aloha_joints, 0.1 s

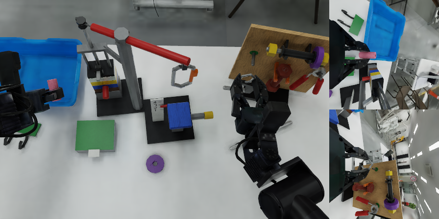R joints -4 -28 37 -86 -38 -11 -27, 541 -201 217, 96 1 -29, -3 -99 -14, 40. L joints -22 46 -29 -82 78 42 21, 523 339 151, 53 -12 -84, 9 -98 19, 27. Camera 171 15 1012, 33 0 -94, 1 -100 0
[-0.375, 0.809, -0.499, -1.426, 1.362, 0.735, 0.367, 0.26, -0.067, -0.497, 0.637, -1.509, -0.672, -0.188, -0.475, 0.39]

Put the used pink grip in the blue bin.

[-0.506, 0.685, -0.575, -1.227, 1.206, 0.685, 0.410, 0.13, -0.121, -0.431, 0.624, -1.447, -0.670, -0.141, -0.557, 0.26]
